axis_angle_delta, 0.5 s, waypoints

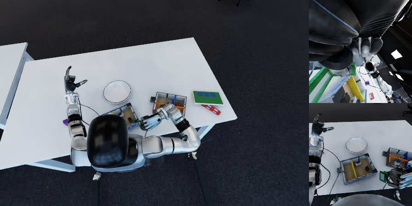R 157 -96 117, 43 69 -58, 76 -63 -19, 7, tips -9 -87 129, -10 -106 128, 0 -81 80, 14 -82 76, 29 -85 72. L 463 228 197, 71 -70 -3, 63 62 46, 88, tips -18 37 135, -21 148 127, 0 80 79, 14 84 74, 31 84 74. Camera -142 -125 831, 50 -6 -87, -14 -99 0

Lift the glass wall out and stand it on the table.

right position: -0.3 -0.4 -0.4; rotation: -0.55 -0.17 0.82 10.6; gripper: 0.0; index: 0.0 0.0 0.0; middle: 0.0 0.0 0.0
left position: 0.0 0.0 0.0; rotation: -0.64 0.72 -0.26 0.1
